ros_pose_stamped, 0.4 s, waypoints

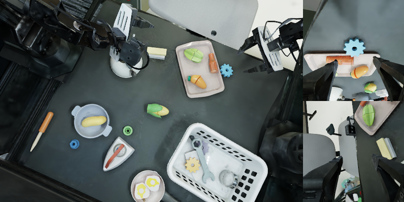R -128 -129 199, -56 57 -59, 68 -8 -73, 47. L -227 198 79, 20 -28 -94, 77 64 -2, 60. Camera 151 0 756, -17 -7 -98, -40 92 1
right_pose: {position: {x: -0.1278, y: -0.1291, z: 0.1989}, orientation: {x: -0.731, y: -0.513, z: 0.074, w: 0.444}}
right_gripper: {position: 0.0467}
left_pose: {position: {x: -0.2274, y: 0.1978, z: 0.0787}, orientation: {x: 0.418, y: 0.891, z: -0.086, w: 0.155}}
left_gripper: {position: 0.0600}

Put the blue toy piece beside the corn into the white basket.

right_pose: {position: {x: -0.1200, y: -0.1427, z: 0.2038}, orientation: {x: -0.730, y: -0.507, z: 0.062, w: 0.454}}
right_gripper: {position: 0.0475}
left_pose: {position: {x: -0.2296, y: 0.2001, z: 0.0757}, orientation: {x: 0.418, y: 0.892, z: -0.083, w: 0.153}}
left_gripper: {position: 0.0606}
